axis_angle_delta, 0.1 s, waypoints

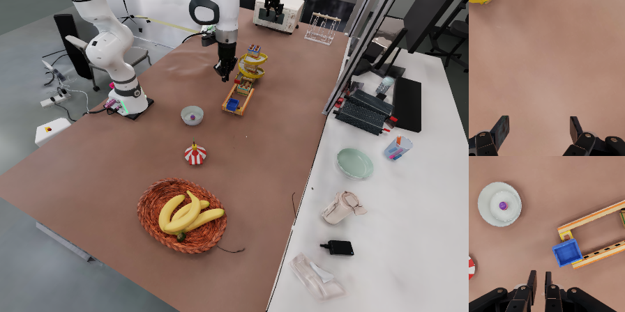R 471 -359 257, -1 -1 -100, 27 96 -1, 14. L 431 398 262, 0 -1 -100, -89 45 0, 75. Camera 851 -1151 851, -20 55 -81, 90 43 7

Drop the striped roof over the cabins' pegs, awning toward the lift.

right position: -0.1 -8.7 -0.1; rotation: 0.07 -0.21 -0.97 1.3; gripper: 1.4
left position: 0.0 0.1 0.0; rotation: 0.31 0.29 0.91 0.2; gripper: 7.5
